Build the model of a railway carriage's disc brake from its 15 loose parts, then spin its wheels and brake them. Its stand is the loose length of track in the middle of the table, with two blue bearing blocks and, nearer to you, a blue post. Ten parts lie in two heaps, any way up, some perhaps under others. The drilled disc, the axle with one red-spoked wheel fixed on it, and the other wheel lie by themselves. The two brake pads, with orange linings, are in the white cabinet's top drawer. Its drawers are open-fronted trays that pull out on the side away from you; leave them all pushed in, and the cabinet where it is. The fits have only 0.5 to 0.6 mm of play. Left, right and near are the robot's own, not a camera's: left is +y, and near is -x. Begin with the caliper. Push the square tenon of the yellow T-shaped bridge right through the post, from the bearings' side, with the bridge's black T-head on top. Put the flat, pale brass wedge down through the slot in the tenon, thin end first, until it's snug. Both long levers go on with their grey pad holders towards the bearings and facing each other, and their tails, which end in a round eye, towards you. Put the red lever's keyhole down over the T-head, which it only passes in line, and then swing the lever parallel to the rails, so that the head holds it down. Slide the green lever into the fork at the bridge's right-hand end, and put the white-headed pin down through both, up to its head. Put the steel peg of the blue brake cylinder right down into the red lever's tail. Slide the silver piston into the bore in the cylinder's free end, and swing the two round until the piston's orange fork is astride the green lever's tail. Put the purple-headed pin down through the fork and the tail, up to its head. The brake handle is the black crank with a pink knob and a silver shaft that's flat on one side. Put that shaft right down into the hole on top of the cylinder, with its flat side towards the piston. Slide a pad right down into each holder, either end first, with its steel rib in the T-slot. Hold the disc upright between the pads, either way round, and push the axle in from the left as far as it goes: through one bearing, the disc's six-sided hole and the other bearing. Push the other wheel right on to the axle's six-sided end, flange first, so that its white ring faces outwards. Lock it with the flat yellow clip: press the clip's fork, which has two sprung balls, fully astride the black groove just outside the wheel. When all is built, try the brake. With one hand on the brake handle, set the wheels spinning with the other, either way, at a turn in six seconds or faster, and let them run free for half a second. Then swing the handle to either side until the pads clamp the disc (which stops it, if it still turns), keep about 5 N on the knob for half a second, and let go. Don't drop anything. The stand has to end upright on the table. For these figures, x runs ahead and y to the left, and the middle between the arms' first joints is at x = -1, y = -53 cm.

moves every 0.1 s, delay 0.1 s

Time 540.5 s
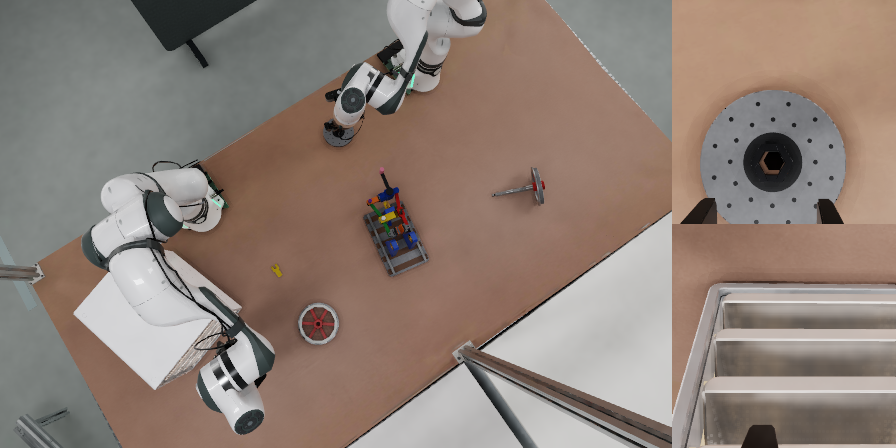C580 R411803206455582536440502420000e386709278 L501836400492597524594499535053e571699455

R499499503 L498501499
R499499503 L498501499
R499500502 L498501499
L498501499
L498501499
L498501499
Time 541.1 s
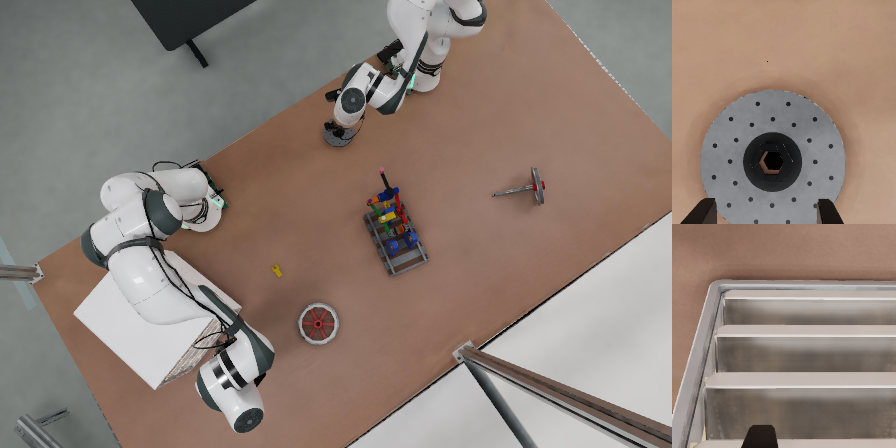C580 R410802207455582536440502420000e386709279 L501836400492597524594499535053e571699455

R501501499 L498501499
R501501499 L498501499
R501501499 L498501499
R501501499 L498501499
R501501498 L498501499
R501501498 L498501499
R501501498 L498501499
L498501499
L498501499
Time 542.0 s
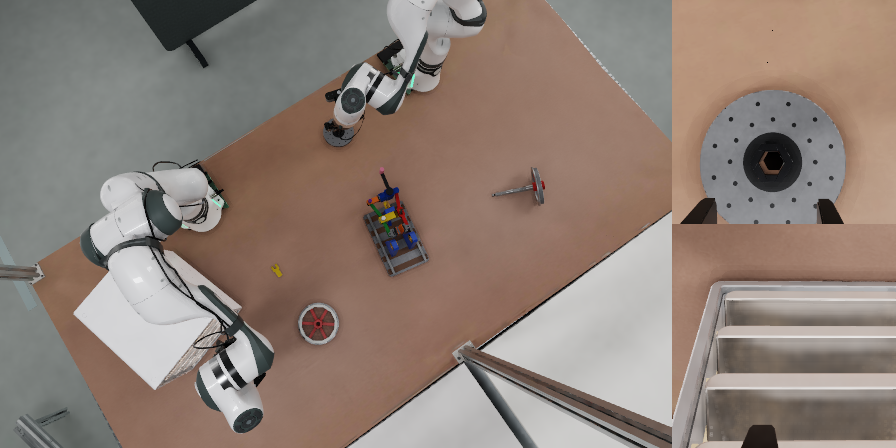C580 R411803207456582536440502420000e386709279 L501836400492597524594500535053e571699454

hold
hold
hold
hold
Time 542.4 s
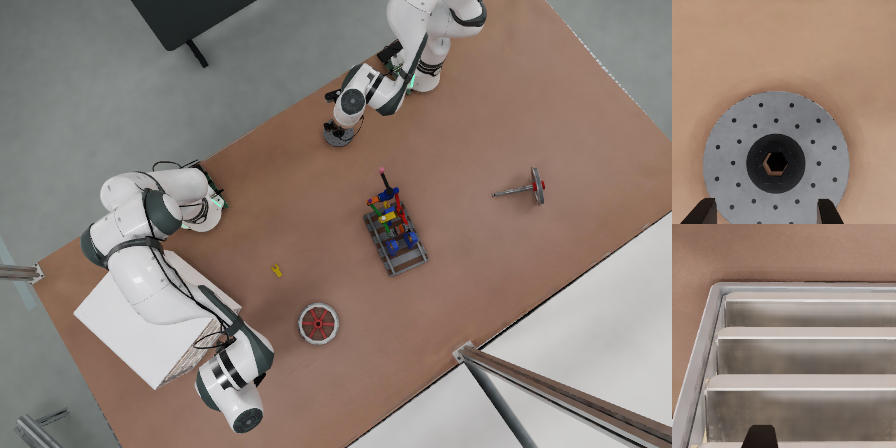C580 R411803207456582536440502420000e386709279 L500836399491597524594500535053e571699453

L501505501
L500509502
L499521506
L499532509
L499542513
